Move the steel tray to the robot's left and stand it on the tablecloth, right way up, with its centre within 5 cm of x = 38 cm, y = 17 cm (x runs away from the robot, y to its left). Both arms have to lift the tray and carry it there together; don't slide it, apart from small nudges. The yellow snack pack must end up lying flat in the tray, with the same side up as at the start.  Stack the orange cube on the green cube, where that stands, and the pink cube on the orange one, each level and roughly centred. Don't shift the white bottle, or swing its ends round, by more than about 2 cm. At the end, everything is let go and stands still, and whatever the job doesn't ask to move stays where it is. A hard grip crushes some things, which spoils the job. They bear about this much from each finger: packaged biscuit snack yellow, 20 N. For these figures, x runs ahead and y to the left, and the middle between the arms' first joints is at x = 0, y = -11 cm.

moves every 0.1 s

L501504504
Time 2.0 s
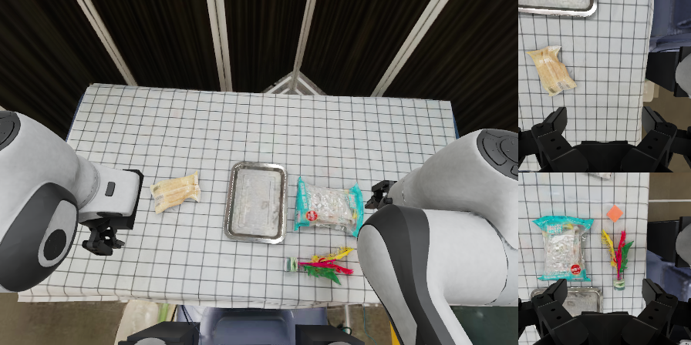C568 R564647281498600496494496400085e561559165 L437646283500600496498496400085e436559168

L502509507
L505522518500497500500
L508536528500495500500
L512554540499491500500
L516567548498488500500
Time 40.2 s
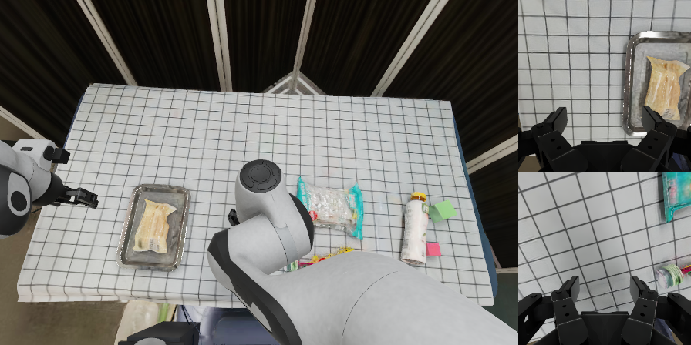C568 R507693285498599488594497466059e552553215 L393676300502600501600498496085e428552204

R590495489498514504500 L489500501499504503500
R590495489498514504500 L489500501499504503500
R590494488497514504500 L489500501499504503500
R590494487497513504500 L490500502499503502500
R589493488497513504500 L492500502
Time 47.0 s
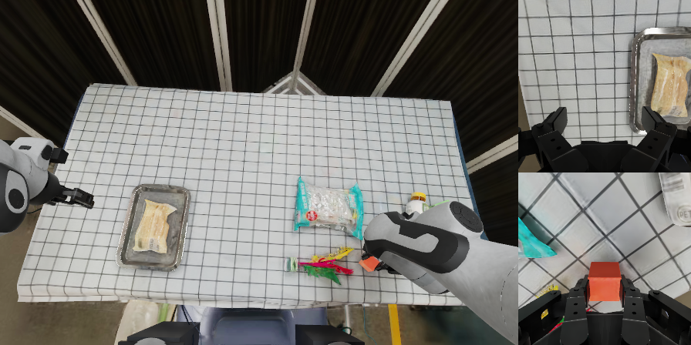C568 R588712269483597481573500431031e570555221 L390676300500600500600500492085e428552206

R504440499499502500490
R510424505501504500490
R527428514502507500490
R542439520502509500490
R560461530501511499490
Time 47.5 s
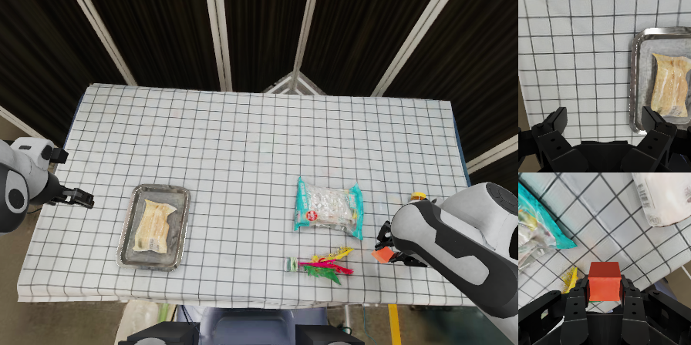C568 R593692275480597484570503428031e570552206 L390676300500600500600500492085e428552206

R574479537498512498490
R581492542496513498490
R583501544494513500490
R583506546494513500490
R583507546494513501490
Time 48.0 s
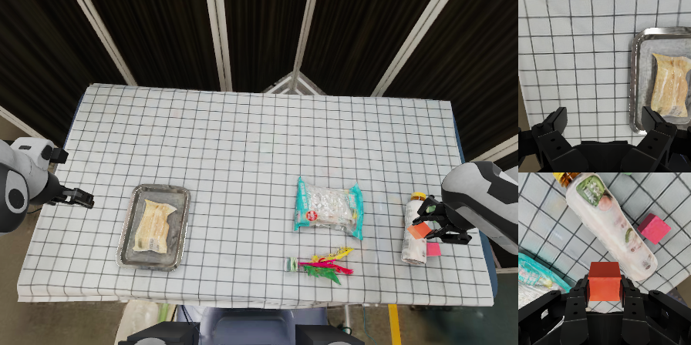C568 R619688290480597490557503418031e574555220 L390676300500600500600500492085e428552206

R583506546494512501490
R582503546495511501490
R575503541496509501490
R568504537497508502490
R550506525497506502490
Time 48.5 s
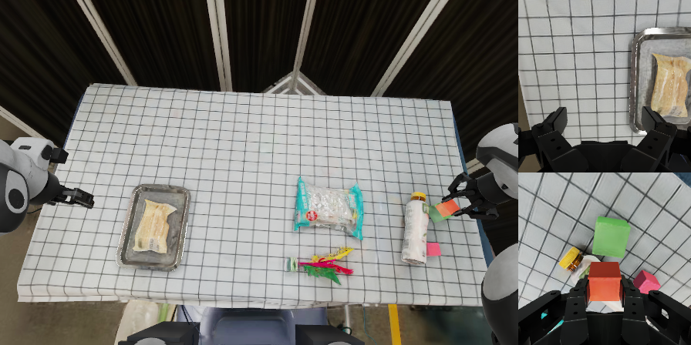C568 R644691306479597490547501411031e582566242 L390676300500600500600500492085e428552206

R535508515497504502490
R520503507498502502490
R511498502498502502490
R506492500499501503490
R505488498500502503490
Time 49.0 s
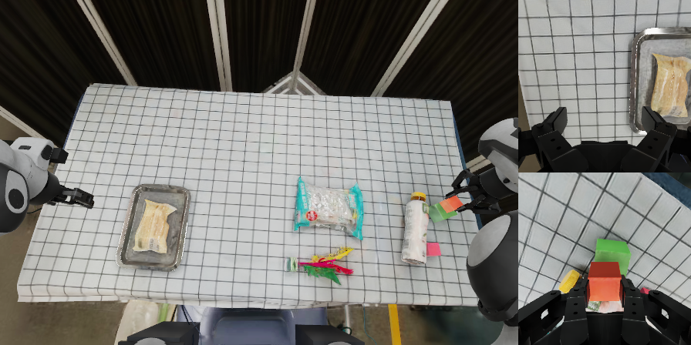C568 R649696310479597488545499411031e585572249 L390676300500600500600500492085e428552206

R506487498500502503490
R506488497
R506489497
R504492498
R501496499
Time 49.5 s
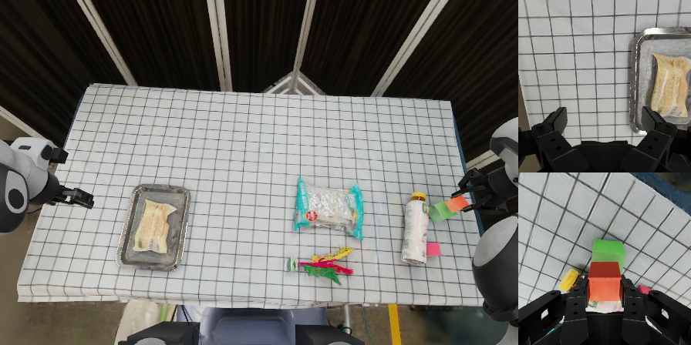C568 R651693309477597488544500410031e586572249 L390676300500600500600500492085e428552206

R497498500
R496500500
R497500500
R498499499
R499499498
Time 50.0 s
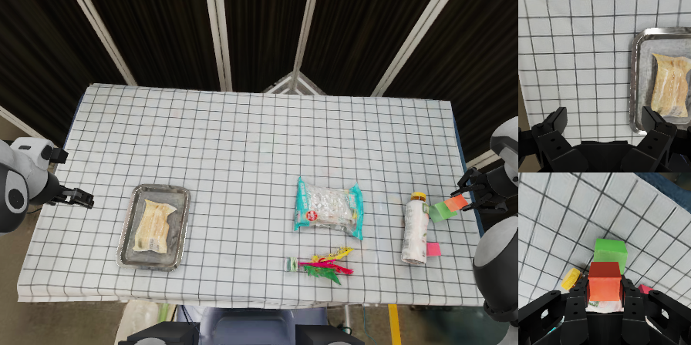C568 R651693309476596488544500410031e586572249 L390676300500600500600500492085e428552206

R500499498
R500499498
R500499498
R499499498
R499499498
R499499498
R500499498
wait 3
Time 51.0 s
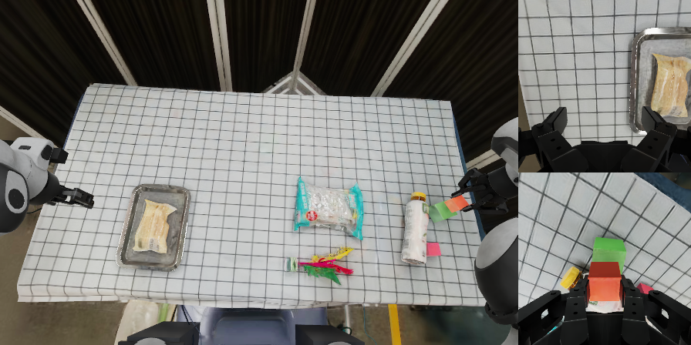C568 R650692309476596489544500410031e586572248 L390676300500600500600500492085e428552206

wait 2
R501505500500503499490
R501509500500507499490
R502516500500510499490
R502522501500511499490
R503523502500509499490
R504523504499506499490
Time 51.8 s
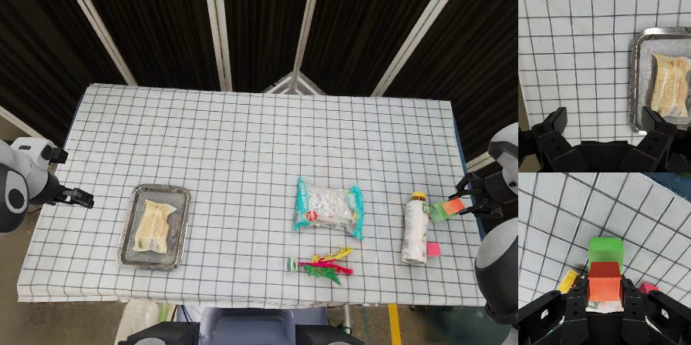C568 R650696307475596491537501407031e586572248 L390676300500600500600500492085e428552206

R505519505499504499490
R505515506499503499490
R506512507500503498490
R506510508
R505510508
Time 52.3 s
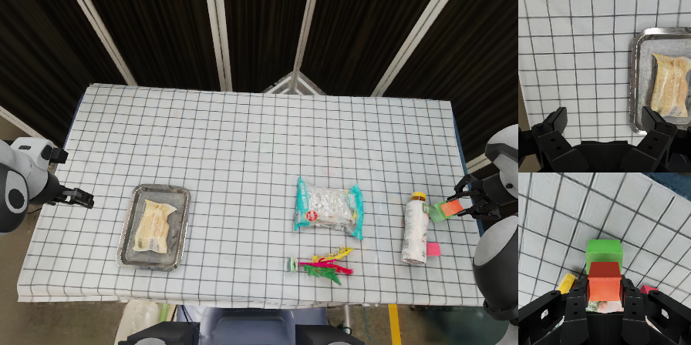C568 R650698307476597491535500406031e587573249 L390676300500600500600500492085e428552206

R504510507
R503509506499502499534
R503507505499501500534
R502504505500500500534
R503501505500500500525
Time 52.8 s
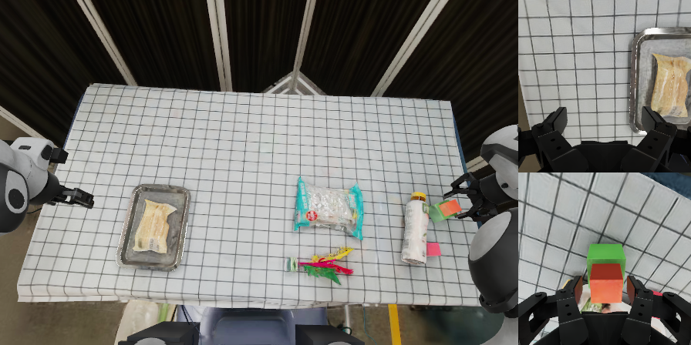C568 R650700308476597491534499406058e587574251 L390676300500600500600500492085e428552206

R502499503500500500513
R501498501
R500492499
R499487498
R498471497
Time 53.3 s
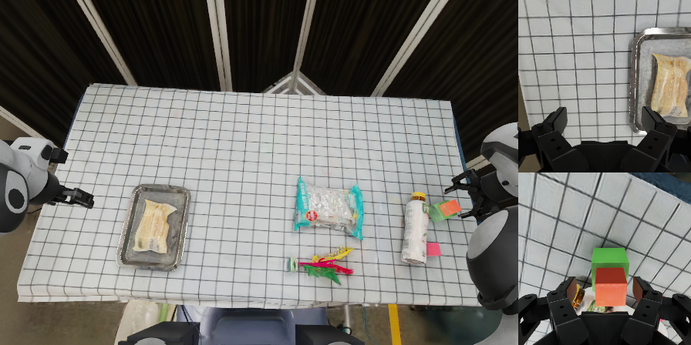C568 R652700310477597491533500406065e587574251 L390676300500600500600500492085e428552206

R497456495
R493448483499501501494
R490446470499502501494
R482461448499508500494
R474478430499514501500
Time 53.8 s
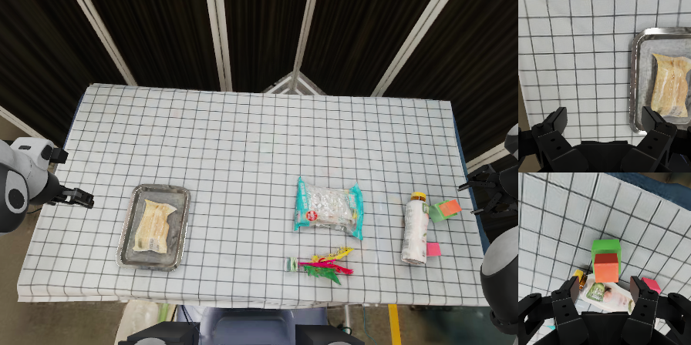C568 R652687307476597494527500404059e585569244 L390676300500600500600500492085e428552206

R467500417499521501500
R464515413499524500500
R466528427499522500500
R468536443500518500500
R475531466501510500500
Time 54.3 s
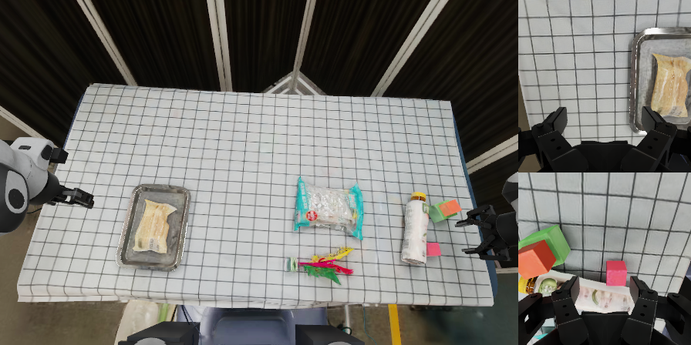C568 R645695283475597499500499400058e582561232 L390676300500600500600500492085e428552206

R481526482501505500500
R487514492
R491507497
R493504498
R494504498
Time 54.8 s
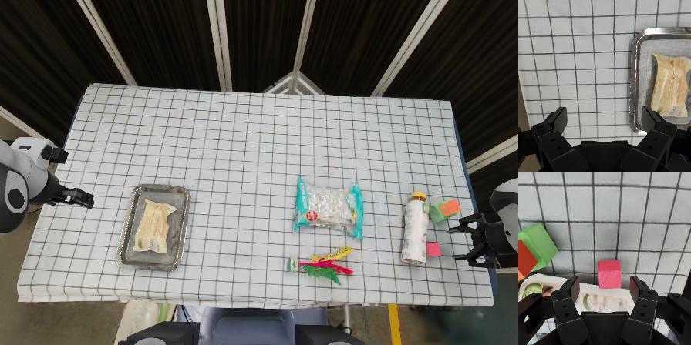C568 R643699280475597500496499400058e582561232 L390676300500600500600500492085e428552206

R494503497
R495502497
R497501498
R498499499
R499498500
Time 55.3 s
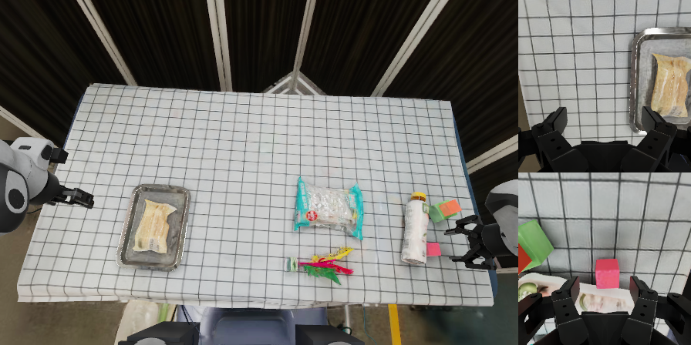C568 R642700279475597500497499400058e582561232 L390676300500600500600500492085e428552206

R500498501
R500497501
R500497500
R500498500
R500498500
R500498500
R500498500
R500498500
R500498500
R500498500
hold
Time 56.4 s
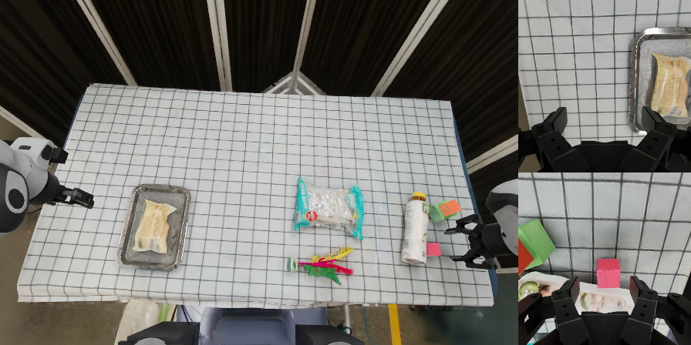C568 R642700280475597500497500400058e582560232 L390676300500600500600500492085e428552206

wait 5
R499505501
R500509502
R497521501500497501500
R495532500499495501500
R494540499499495500500
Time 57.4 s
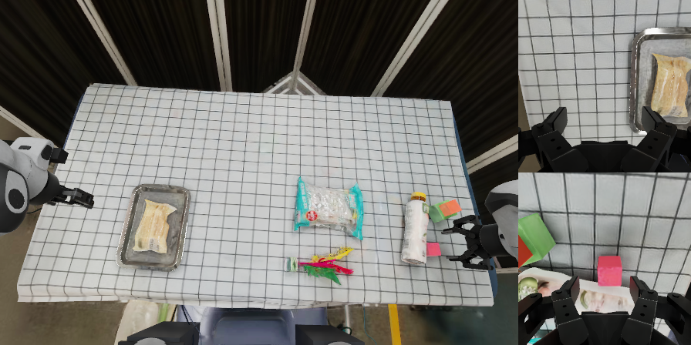C568 R640702280473596502499502400058e582561233 L390676300500600500600500492085e428552206

R496545499497496499500
R499541499497498499500
R502535499497499499500
R503525498
R503517496
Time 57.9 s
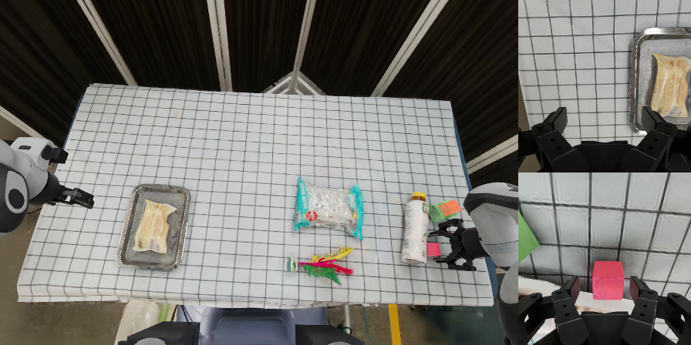C568 R637711279473596500501500400058e583564239 L390676300500600500600500492085e428552206

R504512498
R504509499
R504509500
R504509500
R504509500500499499460
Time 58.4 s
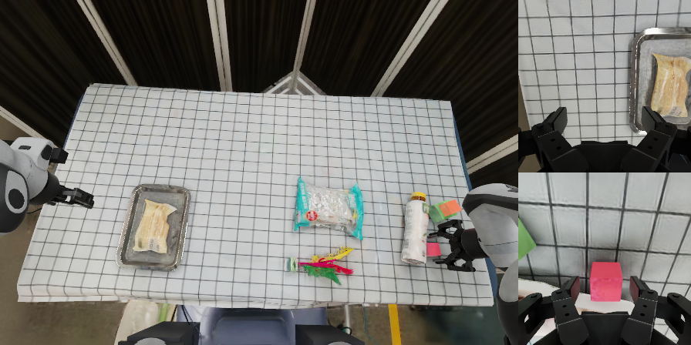C568 R637712279474596500501500400057e584565239 L390676300500600500600500492085e428552206

R504509500500499499460
R504508500499500500460
R503507499499500500460
R503506500499500500469
R503506500499500500469
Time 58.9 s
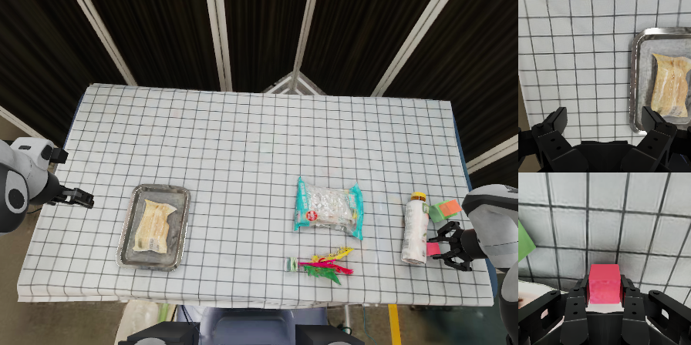C568 R637713279474597500501501400032e584564239 L390676300500600500600500492085e428552206

R503506500499500500469
R503506500
R501499498
R499493496
R499474496
R499456496
R499431499499496500490
R497410505500494501490
R500409520500490501490
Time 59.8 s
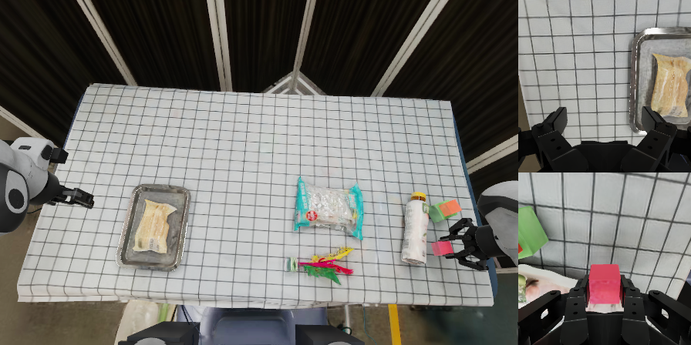C568 R639699279475597498507500400031e582560232 L390676300500600500600500492085e428552206

R505416532500488501490
R517442550499485500490
R529466563497483499490
R534490565495482499490
R535508563493484499490
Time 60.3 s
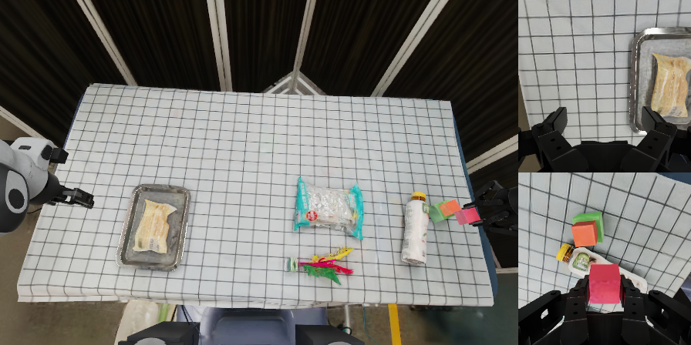C568 R645678299475597499525505403031e580559230 L390676300500600500600500492085e428552206

R528520547493488500490
R522524531494492500490
R515516514495496501490
R509503504497499502490
R505492500
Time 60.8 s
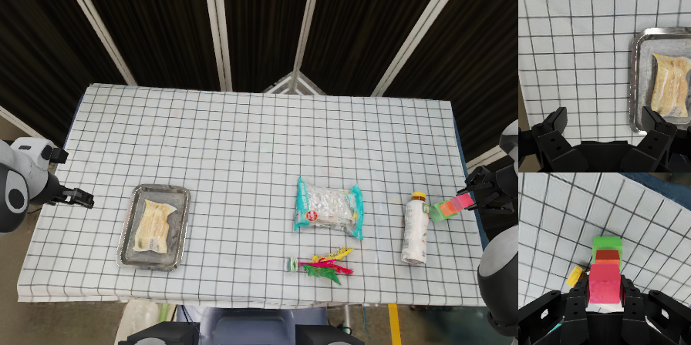C568 R651688309477597492534500406031e585569246 L390676300500600500600500492085e428552206

R503487499
R501486500
R500488499
R499490500
R499492499
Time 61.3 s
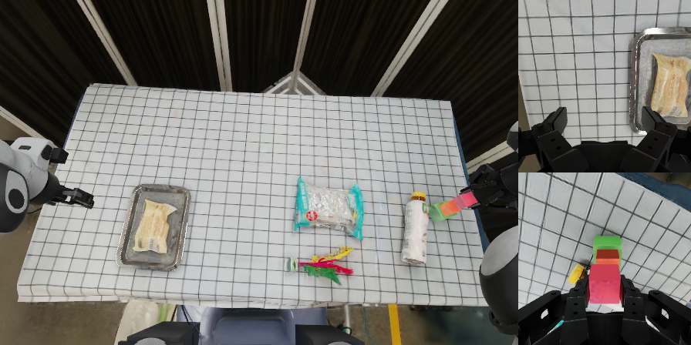C568 R652685309475597491534500406031e585569246 L390676300500600500600500492085e428552206

R499495498
R499497497
R499498497
R499499497
R499500498
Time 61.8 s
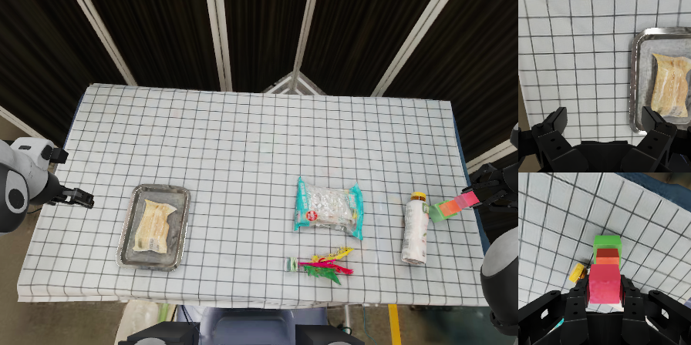C568 R652684309475596492534500406031e585569246 L390676300500600500600500492085e428552206

R499500498
R498501498
R498501498
R498501498
hold
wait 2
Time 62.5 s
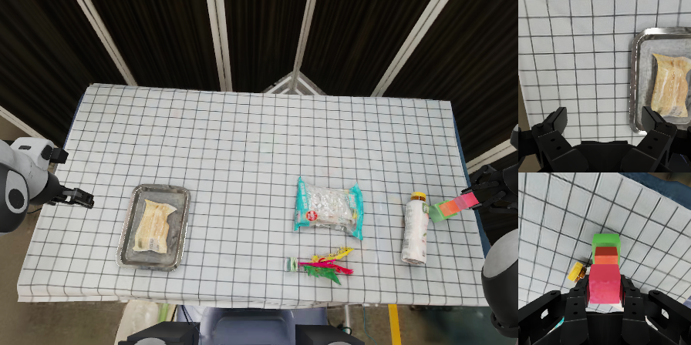C568 R651684308474596492533500406031e585569245 L390676300500600500600500492085e428552206

hold
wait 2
R502500500
R502500500
R503500500
R502504499500498499490
